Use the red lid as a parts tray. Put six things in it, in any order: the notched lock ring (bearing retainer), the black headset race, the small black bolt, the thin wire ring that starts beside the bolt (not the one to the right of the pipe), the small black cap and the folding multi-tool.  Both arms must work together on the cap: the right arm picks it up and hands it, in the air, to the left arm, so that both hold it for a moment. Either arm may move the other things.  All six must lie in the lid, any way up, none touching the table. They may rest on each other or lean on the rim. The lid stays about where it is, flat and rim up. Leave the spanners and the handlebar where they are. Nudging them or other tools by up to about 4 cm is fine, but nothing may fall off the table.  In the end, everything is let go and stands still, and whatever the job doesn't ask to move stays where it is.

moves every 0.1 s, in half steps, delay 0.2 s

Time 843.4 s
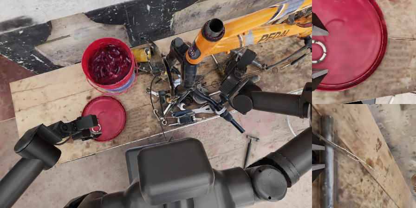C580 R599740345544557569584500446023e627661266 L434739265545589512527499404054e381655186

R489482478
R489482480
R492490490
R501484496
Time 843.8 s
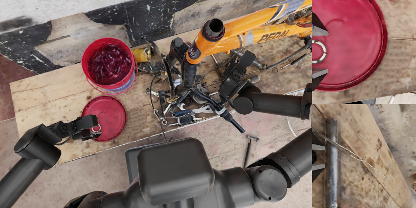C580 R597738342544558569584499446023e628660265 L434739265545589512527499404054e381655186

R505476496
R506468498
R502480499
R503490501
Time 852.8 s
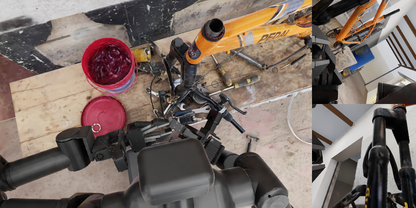C580 R509670265428444541456583535023e604697177 L509668261596494529528549418025e380654213

L500500500500500500477
L500502500500500500477
L500500500
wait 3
R498500501499500498514
R498500501500500500514
R500500500500498500511
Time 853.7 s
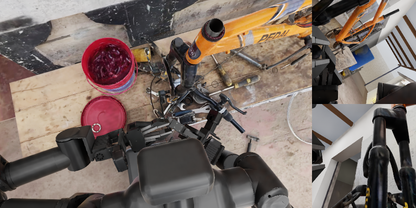C580 R509670265428444541456583535024e604697178 L509668261596493529528550418023e380654213

hold
hold
hold
hold
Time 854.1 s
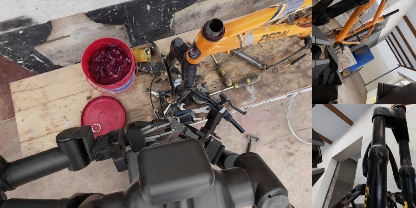C580 R509671265428445541456583535035e604697178 L509668261596493529528550418023e380654212

L495500497
L491498497
L487496498
L489496497
L491498497
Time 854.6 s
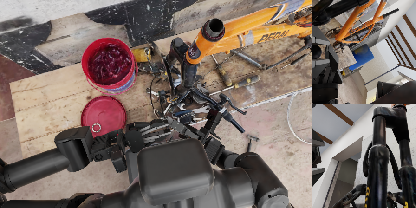C580 R509671265428445541456583535035e604697178 L508668260596494528527550418023e380654211

L491498497
L491496497
L491496499
L491496499
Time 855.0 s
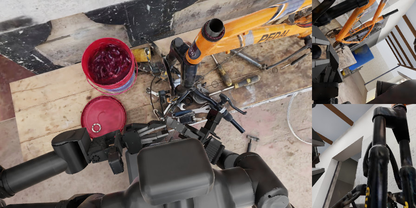C580 R509671265428444541456583535035e604697178 L506668260596494528528550418023e380654207

L491498497
L491498497
L491498499
L493496498
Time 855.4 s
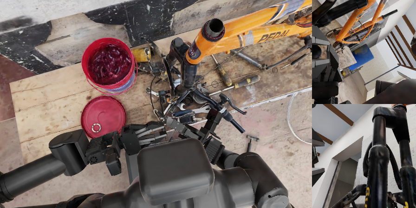C580 R509671265428444541456583535035e604697178 L505667259596494528528550418023e379654203

L492496496
L493496498
L496498501
hold
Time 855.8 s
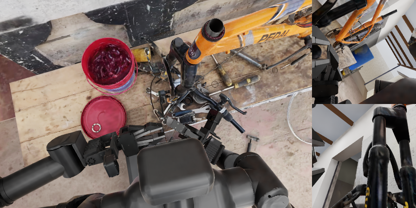C580 R509671265428444541456583535035e604697178 L503667258596494528528550418023e379654201

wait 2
L487518517497496505490e501500489
L451570556490486520490e501502472
L395636602477470537490e505504450
L333682621462458544490e507510432
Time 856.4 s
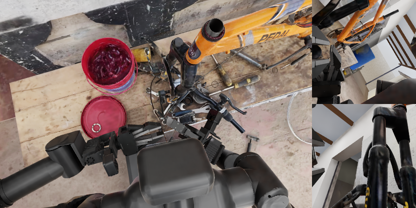C580 R509671265428444541456583535035e604697178 L502667258596495529527550418023e379654199

L282700606451454542490e514520422
L255696569446452533490e520530420
L260676525444452521490e524534427
L296650483446456509490e525536437
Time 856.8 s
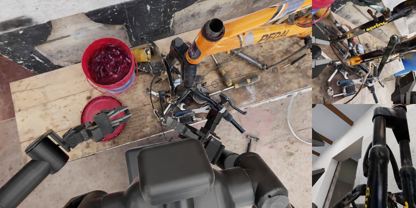C580 R509671265428444541456583535035e604697178 L466708280580537547537532413023e381657186

L351612463456466500490e522532453
L414566469473480496490e516522472
L463524491491490499490e507510489
L490504501
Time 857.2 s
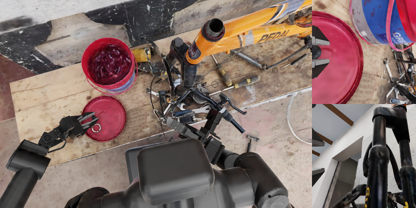C580 R509671265428444541456583535035e604697178 L430736276565559548557504418023e386663174

hold
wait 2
L498500501500500500516
L497500499500500500516
L498500501500500500513
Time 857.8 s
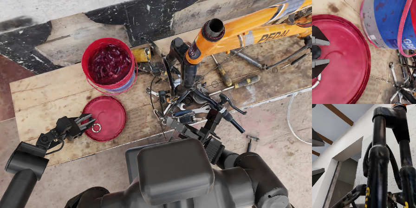C580 R509671265428444541456583535035e604697178 L427738276564560549560502420024e386664173

hold
hold
hold
hold
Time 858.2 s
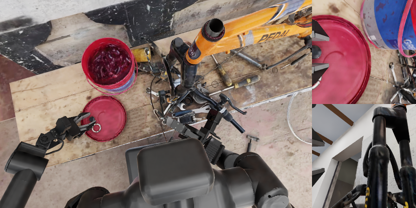C580 R509671265428444541456583535035e604697178 L427738276564560549560502420037e386664173

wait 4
L497494499e501498496
L490476495503506503500e504494488
L478454490506512506500e507490477
L465438484508514512500e511482469
L455430477509514516500e513476462
L451432468506516517500e515472461
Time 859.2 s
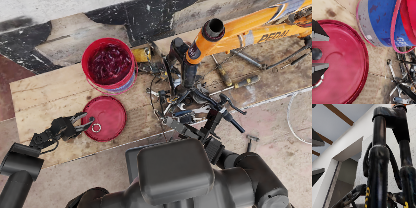C580 R509671265428444541456583535035e604697178 L424731274565561546554506416037e387662170

L452442463502514520500e514472466
L460454469502510518500e512474473
L473472477499506511500e509482482
L488490489e504492492
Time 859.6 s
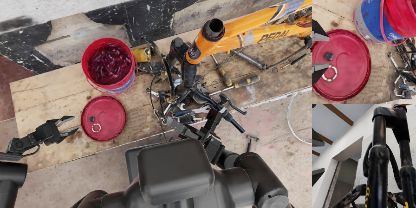C580 R509671265428444541456583535035e604697178 L415718268562567541543516411037e389657164

L497498497
hold
hold
hold
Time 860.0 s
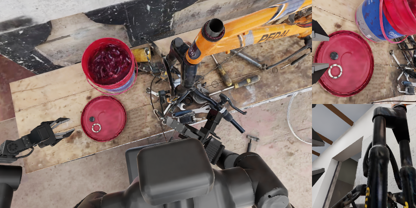C580 R509671265428444541456583535035e604697178 L412715267560569540541517410037e390655162

R503502501500500500508
R503504503500500500508
R503504503500502500506
hold
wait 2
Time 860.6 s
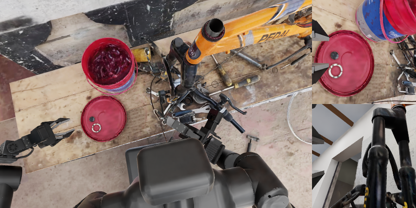C580 R509671265428444541456583535043e604697178 L412716266560569540541517410037e390655162

R501502502504500499500e501502504
R503500501515500493500e507506515
R502500499530502488500e516512528
R504502499545502483500e523516543
R506504498556500479500e526518554
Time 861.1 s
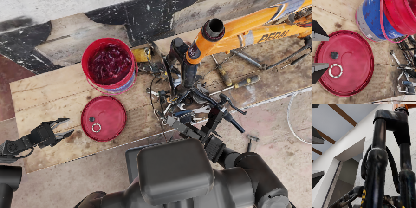C580 R509671265426443537458581542043e605698180 L412716266560569540541517410037e390655162

R510504499568500475500e530518566
R510510499577498470500e533516575
R513518500584494466500e534512584
R518526504587492465500e535506587
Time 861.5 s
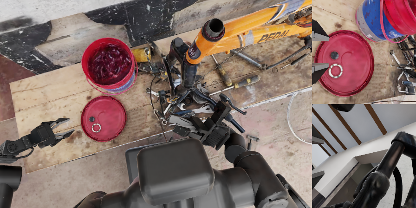C580 R511672264417445511470561574043e611702191 L412716266560569540541517410037e390655162

R526536515588490460500e534500590
R533544525587488457500e533492588
R542544539585488453500e531486587
R549544551579490451500e529480581
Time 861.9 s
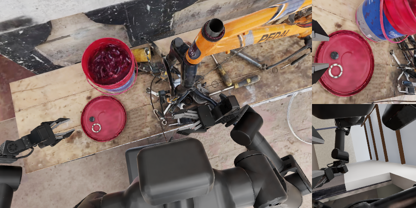C580 R515679264406474477473513595043e618702208 L412716266560569540541517410037e390655162

R557538563570492451500e526476573
R562530568562494452500e523474564
R560518567553498457500e520472553
R554508560543500465500e516476541
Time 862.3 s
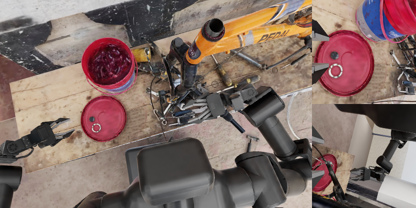C580 R526689274408524468462473588043e623698223 L412716266560569540541517410037e390655162

R543502547529500473500e512480530
R527498529516500486500e506488519
R511498513509500495500e503494508
R504500505
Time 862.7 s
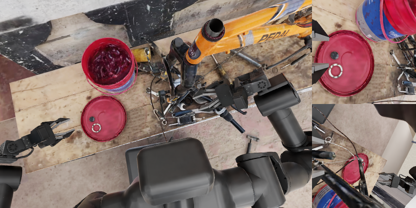C580 R536691284418552477453460579043e626694231 L412716266560569540541517410037e390655162

hold
hold
hold
R499504504501500497500e502496506
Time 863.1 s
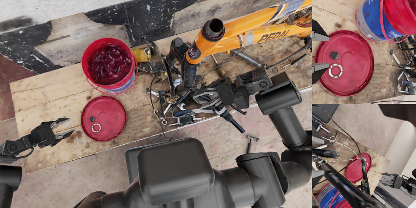C580 R536691285418554479453459578043e626694232 L412716266560569540541517410037e390655162

R501518515508496491500e500494519
R501540529517490482500e499492536
R505560540523484473500e497486549
R512576549527480466500e499480559
R527588556530478456500e497472562
